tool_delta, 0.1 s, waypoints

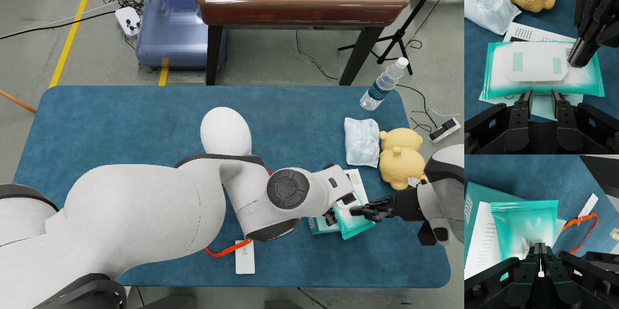R 330 714 141, -62 78 5, -70 -52 -49, 1. L 249 720 167, 49 86 13, 37 -7 -93, 26. Camera 864, 0 92 39, 100 0 0

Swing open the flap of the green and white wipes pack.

R519491523502505501499 L507499507500500500501
